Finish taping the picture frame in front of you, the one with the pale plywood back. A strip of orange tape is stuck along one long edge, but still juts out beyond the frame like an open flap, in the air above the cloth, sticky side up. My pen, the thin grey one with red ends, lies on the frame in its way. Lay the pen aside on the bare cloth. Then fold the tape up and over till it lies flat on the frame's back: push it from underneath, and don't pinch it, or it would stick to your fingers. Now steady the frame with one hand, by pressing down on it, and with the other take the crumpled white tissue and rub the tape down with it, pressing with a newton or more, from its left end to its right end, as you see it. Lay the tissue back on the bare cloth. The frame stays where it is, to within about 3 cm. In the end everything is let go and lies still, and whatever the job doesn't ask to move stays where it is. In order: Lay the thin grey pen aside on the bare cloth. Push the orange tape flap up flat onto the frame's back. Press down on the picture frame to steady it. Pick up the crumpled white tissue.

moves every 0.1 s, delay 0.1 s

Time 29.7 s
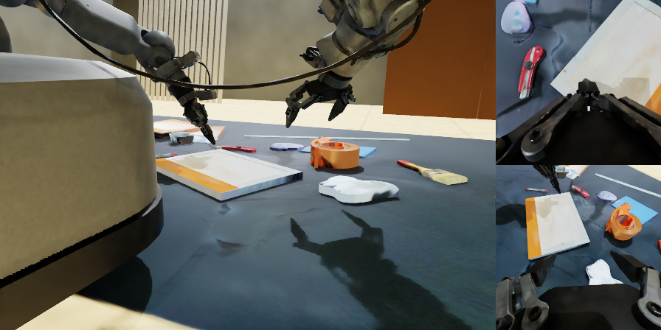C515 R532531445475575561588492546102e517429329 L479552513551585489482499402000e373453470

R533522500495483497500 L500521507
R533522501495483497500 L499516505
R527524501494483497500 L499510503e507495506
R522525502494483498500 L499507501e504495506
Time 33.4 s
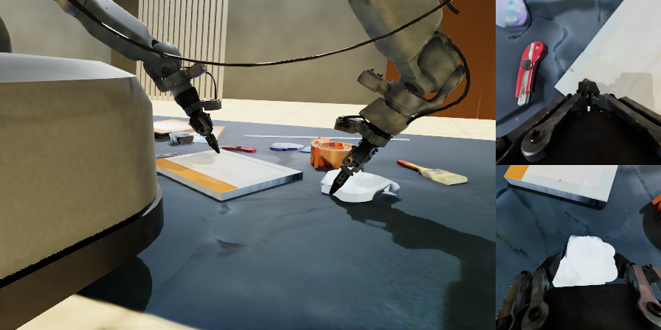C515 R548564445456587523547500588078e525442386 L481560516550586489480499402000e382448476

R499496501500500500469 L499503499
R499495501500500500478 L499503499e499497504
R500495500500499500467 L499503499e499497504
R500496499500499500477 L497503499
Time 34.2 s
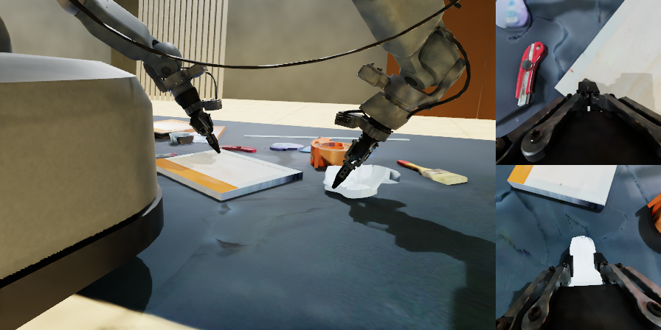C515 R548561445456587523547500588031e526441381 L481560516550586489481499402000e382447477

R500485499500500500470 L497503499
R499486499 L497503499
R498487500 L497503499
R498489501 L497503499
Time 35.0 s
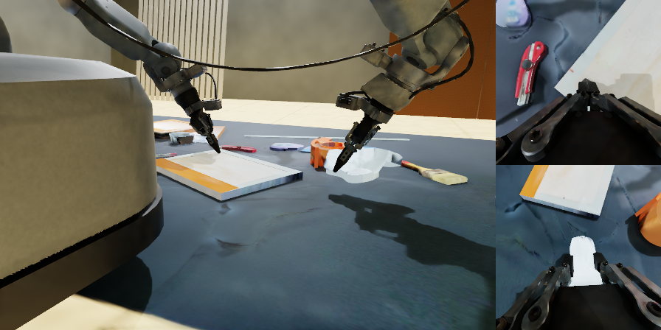C515 R548553445457587524548500588031e528439373 L481560516551585489481498402000e382446478

R500495498 L497503499
R498498500 L497503499
R498500499 L497503499
L497503499
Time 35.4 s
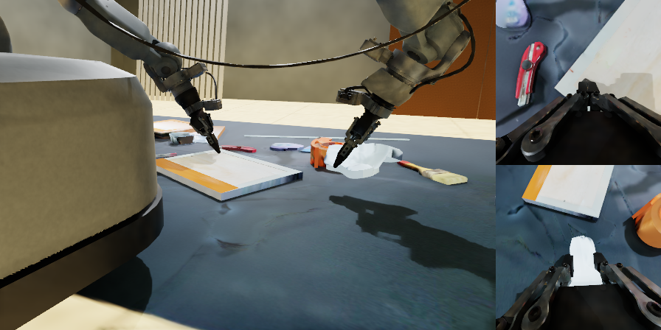C515 R548550446456587524548500588031e530437371 L481560516550586489481499402000e382446478

L497503499
L497503499
L497503499
L497503499
L497503499
R486500506500501500490 L497503499
R473499512500503500490 L497503499
R472498514 L497503499
R472498514501502500490 L497503499
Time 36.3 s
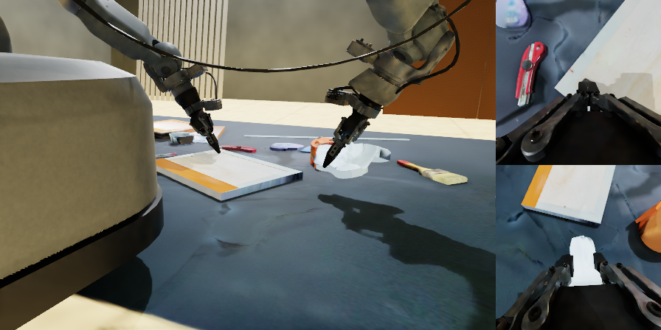C515 R541551448457587524550501587031e529438368 L481560516550586489481499402000e382446478

R470498516501503500490 L497503499
R465497517501503501490 L497503499
R465497518501503500490 L497503499
R464497518501503500490 L497503499
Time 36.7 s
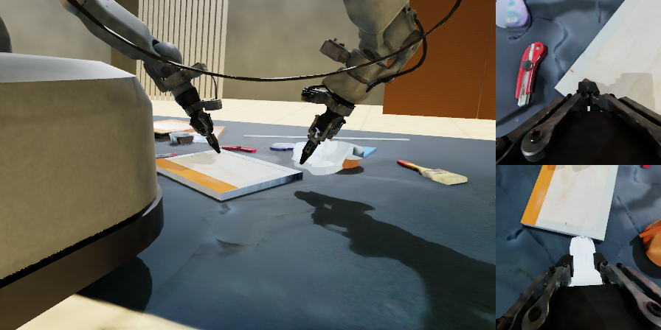C515 R530550453459587526555501584031e526439364 L481560516550586489481499402000e382446478

R464498518501503500490 L497503499
R465498518502503500490 L497503499
R465497518502503501490 L497503499
R465497517501503501490 L497503499
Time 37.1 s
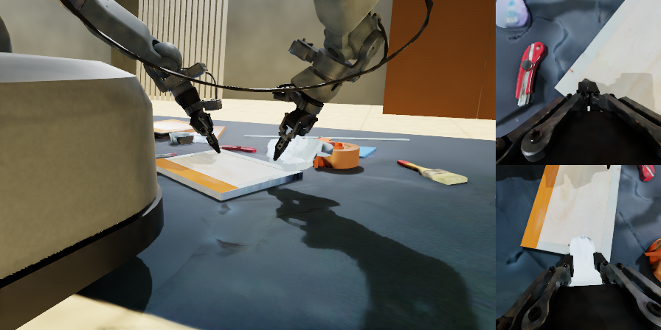C515 R516550459460587529559500581031e523442361 L481560516550586489481499402000e382446478

R466497518501503500490 L497503499
R465498518501503500490 L497503499
R464498517500503500490 L497503499
R464498516500503500490 L497503499
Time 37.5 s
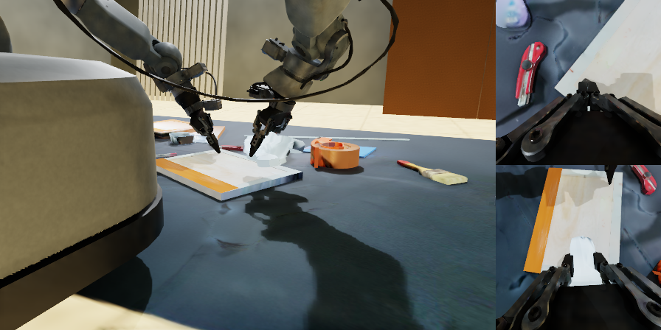C515 R503549466462587531563500577031e519446362 L481560516550586489481499402000e382446478

R464497517501503501490 L497503499
R465498516501503501490 L497503499
R466499517501503500490 L497503499
R465498517501503500490 L497503499
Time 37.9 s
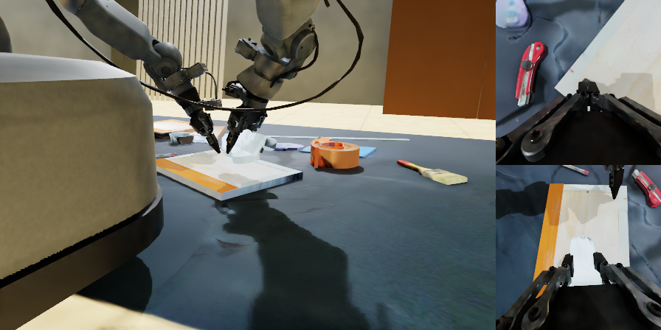C515 R489549472463587533567500574031e513450363 L481560516550586489481499402000e382446478

R464498517501503500490 L497503499
R465498516500503500490 L497503499
R464498516500503501490 L497503499
R465497517501504501490 L497503499
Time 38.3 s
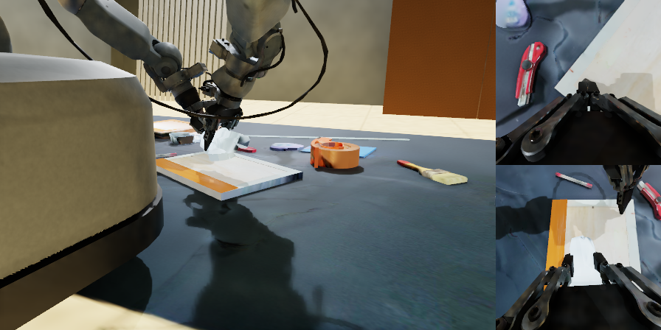C515 R475549478465587534571500570031e506455366 L481560516550586489481499402000e382446478

R466498517501504500490e474514508 L497503499
R465498516501503500490 L497503499
R466497517501504501490 L497503499
R468499517500504500490 L497503499
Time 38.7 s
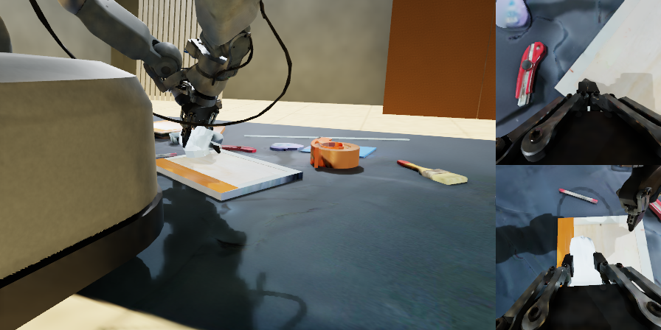C515 R461548484467587537575500566031e497460370 L481560516550586489481499402000e382446478

R465501516500503500490 L497503499
R468501514500503500490 L497503499
R481501509e480506507 L497503499
R485504507e483505506 L497503499
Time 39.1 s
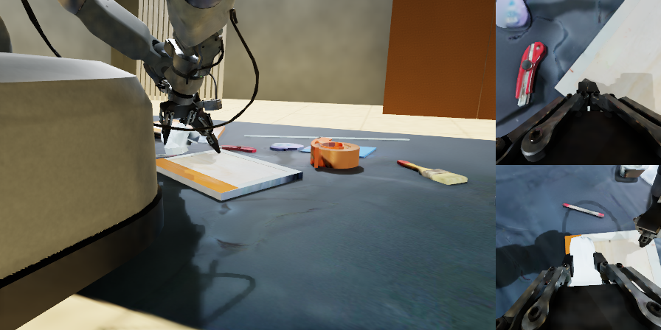C515 R449548490469587539578500563031e488463374 L481560516550586489481499402000e382446478

R486507507 L497503499
R487507507 L497503499
R490506506 L497503499
R492504506 L497503499
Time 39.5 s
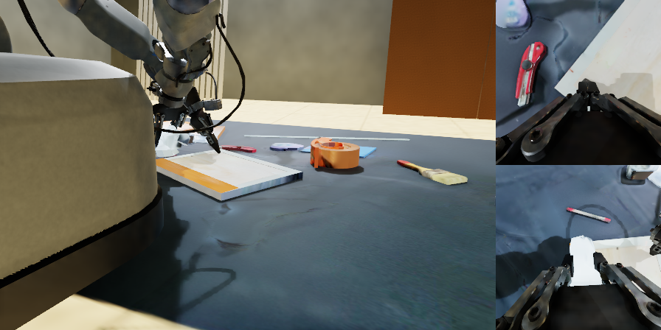C515 R443550492469587538578500562031e483465377 L481560516550586489481499402000e382446478

R493503505 L497503499
R494503505 L497503499
R494503504 L497503499
R494503504 L497503499
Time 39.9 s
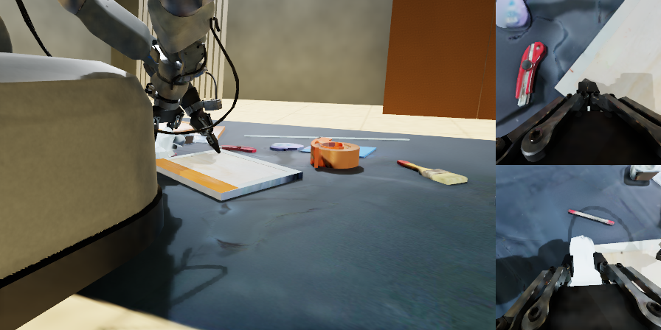C515 R440551493469587538578500562031e481465378 L481560516550586489481499402000e382446478

R494503504 L497503499
R497502504 L497503499
R499500503 L497503499
R501500502 L497503499
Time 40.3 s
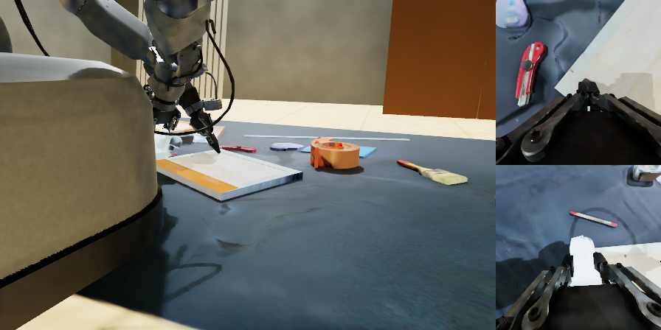C515 R438552494469587538578500563031e479466379 L481560516550586489481499402000e382446478

L497503499
L497503499
L497503499
L497503499
L497503499
L497503499
R500503500 L497503499
R500506500 L497503499
R500506500 L497503499
R500506500 L497503499
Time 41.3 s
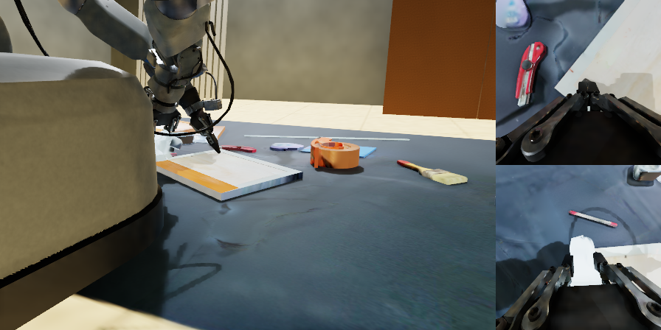C515 R438553495469587538578500563031e479466380 L481560516550586489481499402000e382446478

R500507500 L497503499
R500507499 L497503499
R501507500 L497503499
R501507500e506499503 L497503499
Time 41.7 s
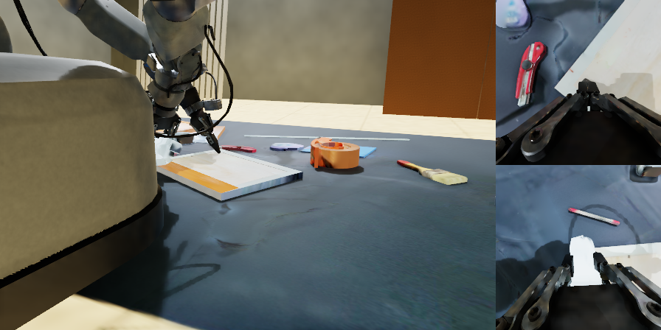C515 R438556495469587538578500563031e478466381 L481560516550586489481499402000e382446478

R501506500e507499502 L497503499
R502507498 L497503499
R502509498 L497503499
R502509497 L497503499
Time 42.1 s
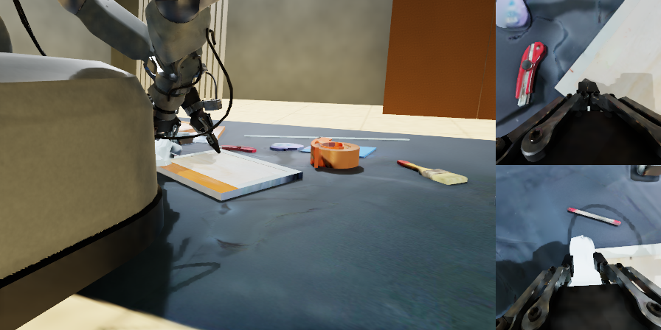C515 R438557496469586539578500563031e479465382 L481560516550586489481499402000e382446478

R500500500500500500490 L497503499
R500500500 L497503499
L497503499
L497503499
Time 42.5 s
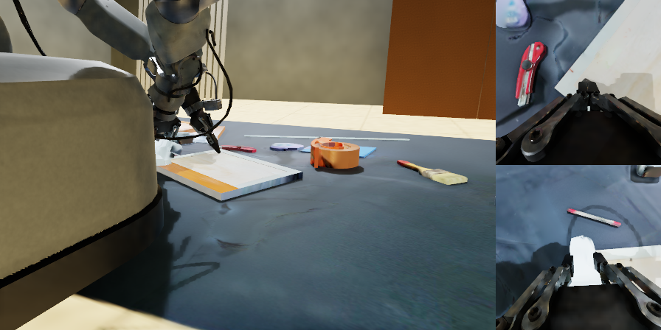C515 R437558496468586540578500563031e480465382 L481560516550586489481499402000e382446478

R500501498 L497503499
R500502499 L497503499
R500502499 L497503499
R500502499 L497503499
L497503499
R503503496 L497503499
R506503492 L497503499
R513503483 L497503499
R519504477 L497503499
R523504474 L497503499
R523504472e519495476 L497503499
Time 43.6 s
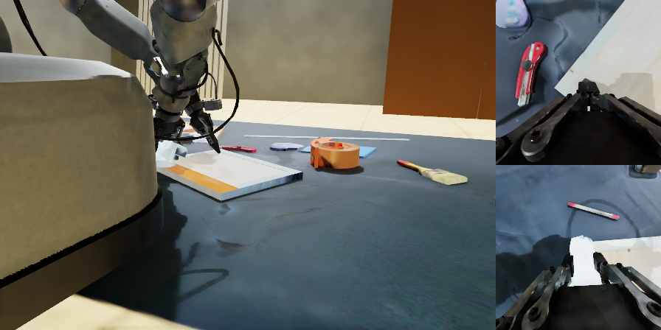C515 R442558491468586540578500563031e483465377 L481560516550586489481499402000e382446478

R524505471e519494475 L497503499
R523505471 L497503499
R522505471 L497503499
R523505470 L497503499
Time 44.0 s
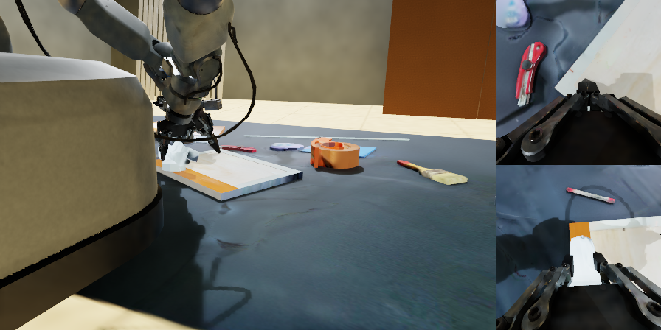C515 R449558483468586540578499563031e489463369 L481560516550586489481499402000e382446478

R524505470 L497503499
R524505470 L497503499
R524506470 L497503499
R524506469 L497503499
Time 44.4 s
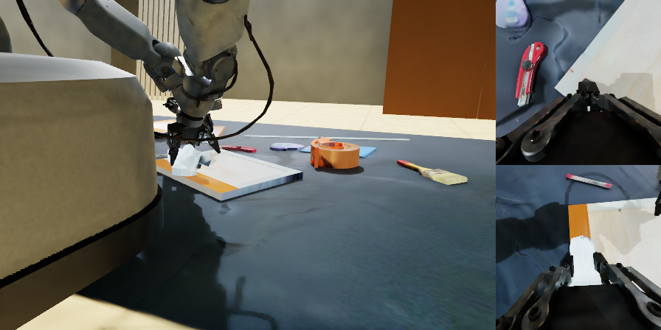C515 R458558473468585541578499563031e494459359 L481560516550586489481499402000e382446478

R525506469 L497503499
R525506468 L497503499
R525506468e505490476 L497503499
R524506468e504489477 L497503499
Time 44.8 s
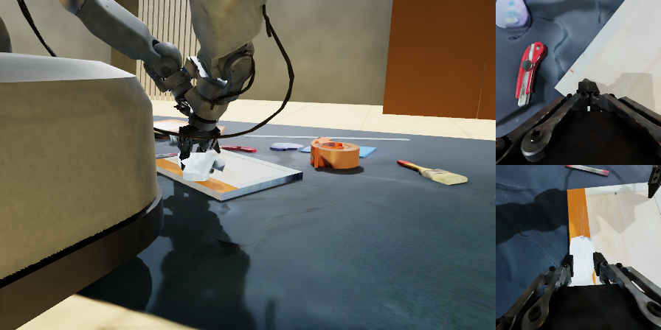C515 R466558463467585541578499563031e498455351 L481560516550586489481499402000e382446478

R525506468 L497503499
R525506467 L497503499
R525506467 L497503499
R525506468 L497503499
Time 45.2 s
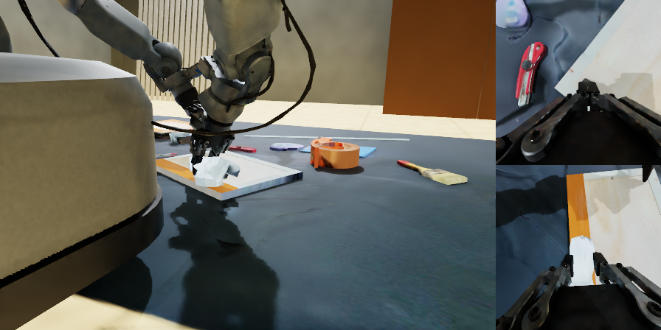C515 R474558454467585541578499563031e501451343 L481560516550586489481499402000e382446478

R525506468 L497503499
R523505469 L497503499
R517505477 L497503499
R514506480 L497503499
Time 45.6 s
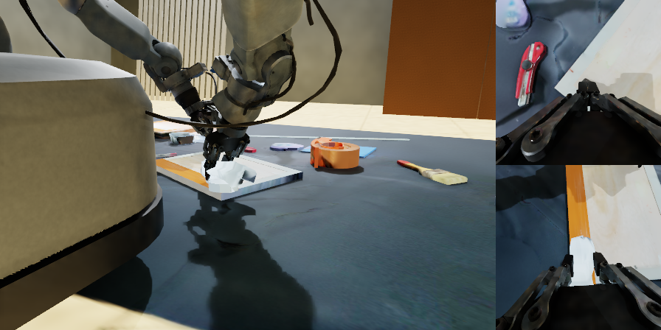C515 R482558445468585541578499563031e505446337 L481560516550586489481499402000e382446478

R513505480 L497503499
R514505480 L497503499
R512505483 L497503499
R510506486 L497503499
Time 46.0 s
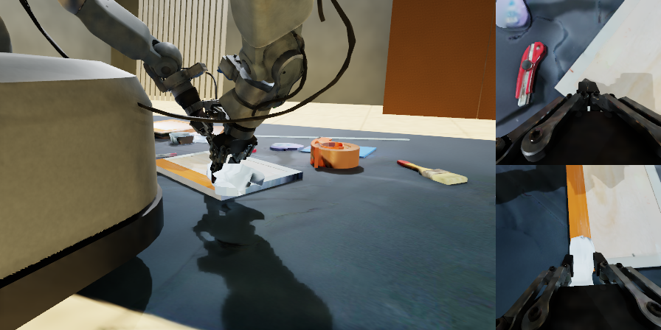C515 R485558440468585541578499563031e506443334 L481560516550586489481499402000e382446478

R509506488 L497503499
R509506487 L497503499
R510506486 L497503499
R510506486 L497503499
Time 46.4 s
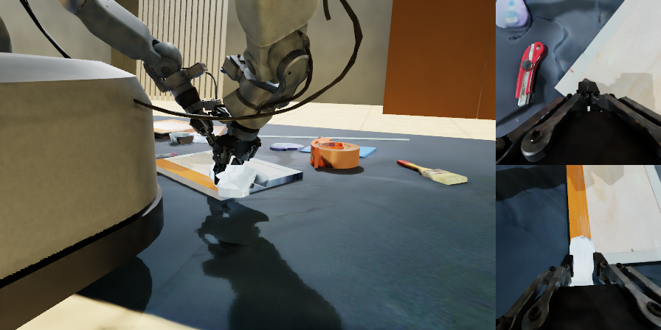C515 R487558438467585541578499563031e507442333 L481560516550586489481499402000e382446478

R509506487 L497503499
R508506489 L497503499
R506506491 L497503499
R506506491 L497503499
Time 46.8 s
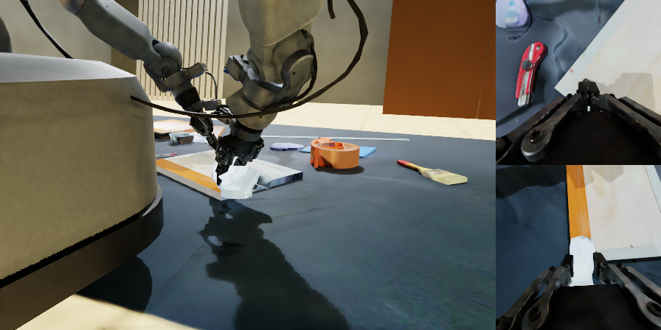C515 R488558437467585541578499563031e507441332 L481560516550586489481499402000e382446478

R506506491 L497503499
R500500500500500500490 L497503499
L497503499
R501500499 L497503499
R501499499 L497503499
L497503499
L497503499
L497503499
L497503499
L497503499
L497503499
L497503499
L497503499
L497503499
R509482501 L496489499
R518464502 L495476499
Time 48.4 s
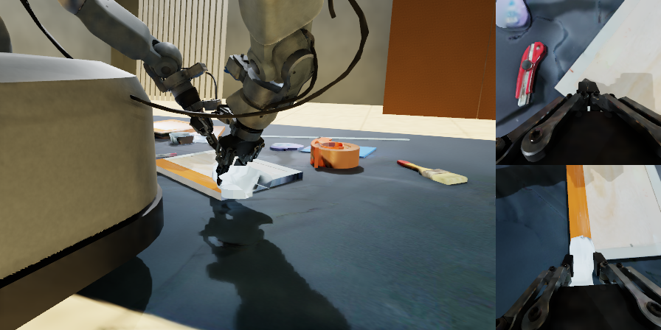C515 R489557436467586540578500563031e508440332 L480559516550586489481498402000e381446479

R528466508 L496467499500500499540
R530477509 L499465496500501497540
R533484508 L494468495500501498540
R522491506 L497480497500501498540
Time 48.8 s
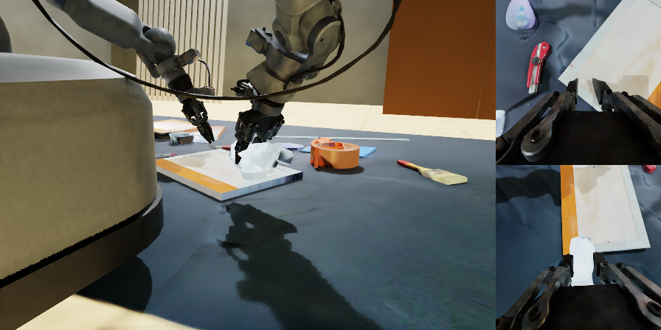C515 R499546437467586540577500563030e514435331 L475550516548587489482498402034e369445481

R523498506 L498480496500501498540
R528501506 L491477495500501498540
R539501507 L486473498501501498533
R526500506 L493480498500501499520
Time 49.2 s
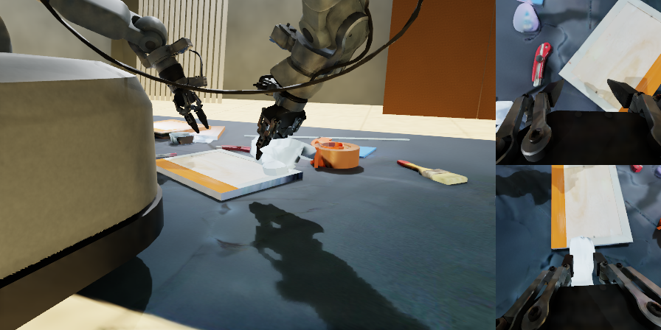C515 R508545439467585540577500563030e517434333 L471544515549587489481498402081e361444482

R526500505 L495480496500501498509
R530500506 L491476496
R539501507 L484474498
R525501505 L494480497
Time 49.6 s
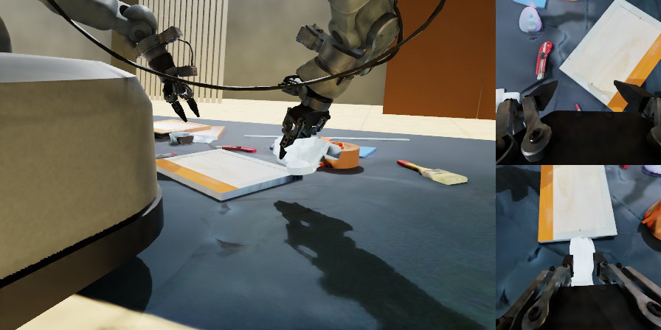C515 R522545441467585540577500563030e520434338 L463536514549587489481499402100e351441482

R524501505 L503489498
R528501505 L506495498
R537501508 L504496499
R523501505 L504496500
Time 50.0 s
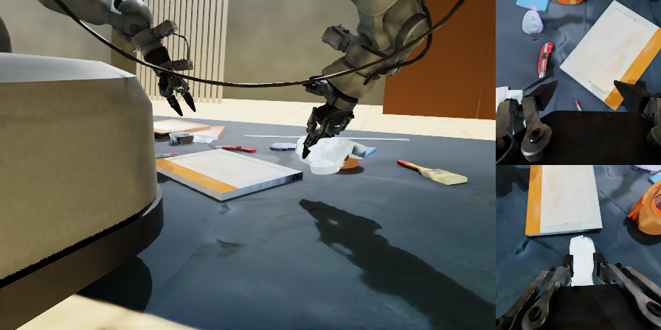C515 R534545443468586540577499563030e522435343 L462533513549586489481499402100e347440482

R521509505 L504496500
R524517505 L504497500
R523515505 L503498500
R516521504 L502498500
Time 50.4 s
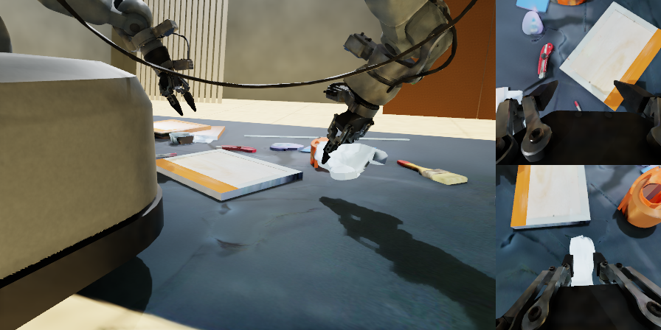C515 R544549444468586540577499563030e524438351 L462532513549586489481499402100e347440482

R510530503 L501498501
R504522501 Le500496504
R503515501 Le500495505
R502514503 L498501501
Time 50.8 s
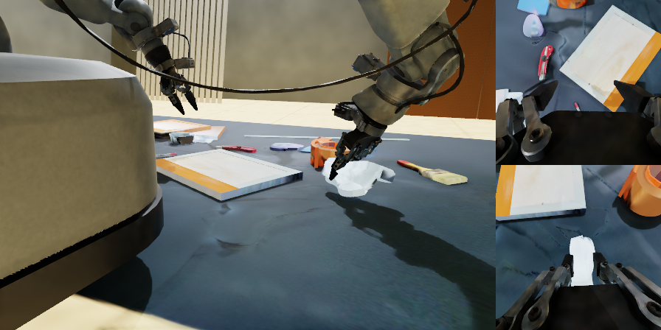C515 R548558445468586540578500563030e523442359 L463532513550586489481499402100e347440483

R499511503500500500540
R499504502500500500540
R500500503501500500540
R499500502501500500526
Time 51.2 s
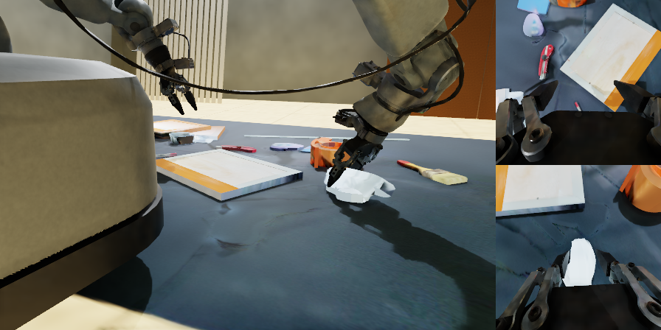C515 R548561445468586540578500563060e522443362 L463532513550586489480499402100e347439483

R499500502501500500513
R499500503501500501505
R499500502
hold
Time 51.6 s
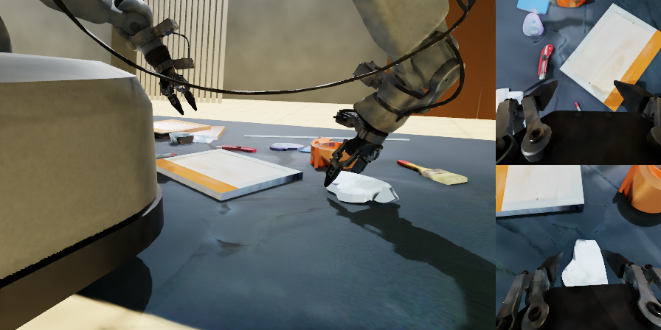C515 R548561445468585541578499563079e522443362 L462532513550586489480499402100e347439483

hold
hold
R499485500
R499470499
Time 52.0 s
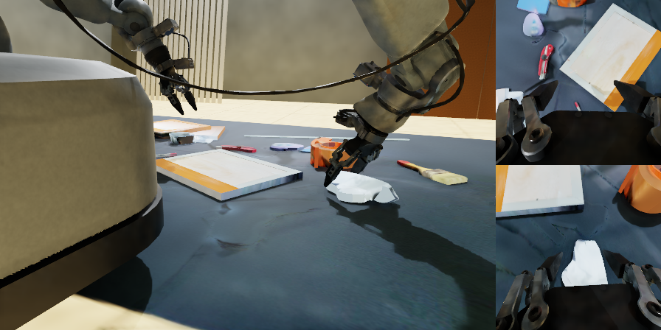C515 R548560445467585541578500563079e522443361 L462532513550586489480499402100e347439483

R501474500
R498475498500499499522
R495473494500500500522
R498472494501500499516
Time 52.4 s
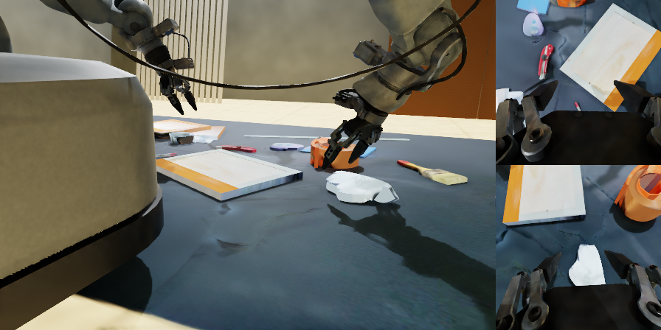C515 R547550444467585540578500563091e524438354 L462532513550586489480499402100e347439483

R498485497500499499505
R498488497
R499486496
R500486495
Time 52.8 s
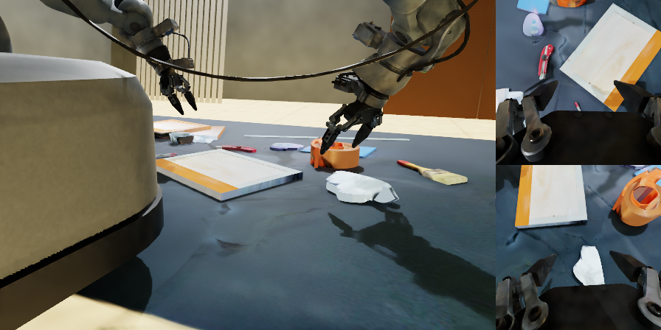C515 R546543442468586540578500563101e526434347 L462532513550586489480499402100e347439483

R499489497
R499491497
R500491498 Le501495505
R500491498 Le501495505
